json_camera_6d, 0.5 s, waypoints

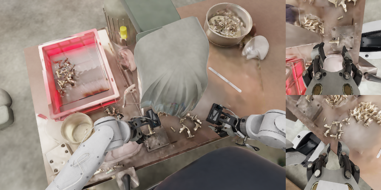R 283 120 827, -50 7 86, 47 -81 34, 23. L 11 149 862, 50 8 86, 33 90 -28, 54. Camera 937, 0 -38 -92
{"right": {"position": [0.283, 0.120, 0.827], "rotation": [-0.722, -0.581, -0.376, 0.474, -0.811, 0.344], "gripper": 0.023}, "left": {"position": [0.011, 0.149, 0.862], "rotation": [0.800, -0.427, -0.422, 0.333, 0.901, -0.279], "gripper": 0.054}}

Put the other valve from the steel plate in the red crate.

{"right": {"position": [0.283, 0.120, 0.827], "rotation": [-0.722, -0.581, -0.376, 0.473, -0.811, 0.345], "gripper": 0.021}, "left": {"position": [0.029, 0.154, 0.893], "rotation": [0.801, -0.422, -0.424, 0.326, 0.903, -0.281], "gripper": 0.055}}
